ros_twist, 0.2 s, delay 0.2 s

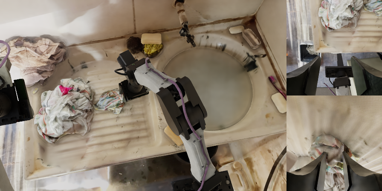R 404 -11 -11, 9 15 -98, -97 -20 -11, 28. L 269 271 316, 49 -1 -87, -1 -100 1, 57. Camera -10 -13 946, 39 -7 -92, -19 -98 0

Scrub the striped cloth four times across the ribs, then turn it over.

right_twist: {linear: {x: 0.053, y: 0.001, z: -0.013}, angular: {x: -0.01, y: 0.00, z: -0.05}}
right_gripper: {position: 0.018}
left_twist: {linear: {x: 0.000, y: 0.000, z: 0.000}, angular: {x: 0.00, y: 0.00, z: 0.00}}
left_gripper: {position: 0.058}
